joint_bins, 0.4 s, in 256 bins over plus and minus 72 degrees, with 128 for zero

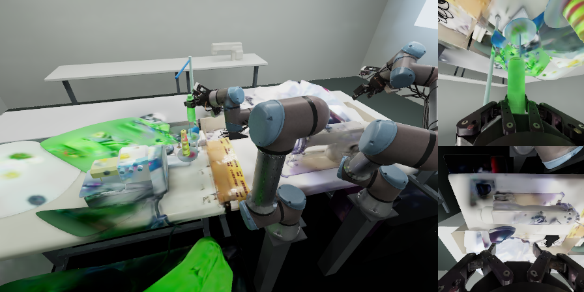R joints 45 -127 112 -95 -71 -41, 372 -311 571, 47 -1 -88, 1 100 0, 87. L joints 94 -91 120 -182 -54 -15, 552 579 562, 68 64 -35, -68 73 0, 37. Camera -459 662 1048, 77 -19 -61, -24 -97 0

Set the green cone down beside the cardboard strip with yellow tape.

128 128 128 128 128 128 254 111 134 145 107 133 124 0
